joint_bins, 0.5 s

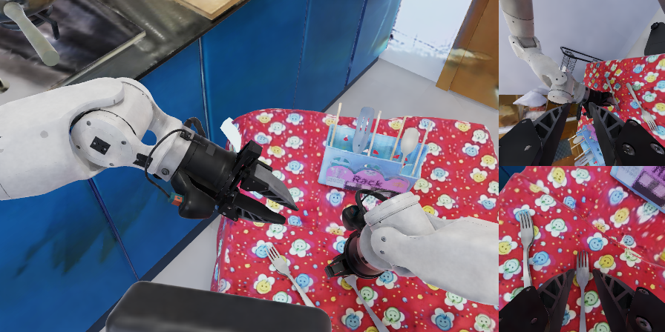R joints -4 -36 -26 -110 106 40 -30, 391 -152 39, 25 17 -95, 57 -82 0, 31. L joints 4 -29 0 -114 -7 -37 -34, 332 -19 300, -10 -87 -49, -15 50 -85, 31. Camera -15 -31 849, 60 10 -79, 17 -99 0

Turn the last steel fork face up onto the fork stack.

124 126 126 132 122 124 132 98 128 128 128 128 128 128 128 100
